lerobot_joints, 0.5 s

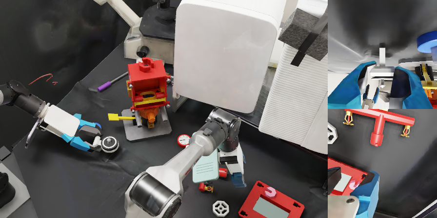R joints -2 101 -87 -6 66 11, 417 -359 103, 26 -12 -96, 83 54 16, 53. L joints 18 89 -42 -56 63 73, 296 95 48, 29 -72 -62, 92 39 -2, 32. Camera -191 -482 1119, 53 34 -78, 54 -84 0
{"right_j1.pos": -2.3, "right_j2.pos": 101.4, "right_j3.pos": -86.9, "right_j4.pos": -5.6, "right_j5.pos": 66.3, "right_j6.pos": 10.6, "right_grip.pos": 40, "left_j1.pos": 18.3, "left_j2.pos": 89.2, "left_j3.pos": -42.0, "left_j4.pos": -56.2, "left_j5.pos": 62.8, "left_j6.pos": 72.9, "left_grip.pos": 23}

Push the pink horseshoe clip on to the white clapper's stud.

{"right_j1.pos": -7.0, "right_j2.pos": 108.9, "right_j3.pos": -94.3, "right_j4.pos": -11.3, "right_j5.pos": 67.0, "right_j6.pos": 1.1, "right_grip.pos": 39, "left_j1.pos": 18.3, "left_j2.pos": 89.2, "left_j3.pos": -42.0, "left_j4.pos": -56.2, "left_j5.pos": 62.8, "left_j6.pos": 72.9, "left_grip.pos": 0}
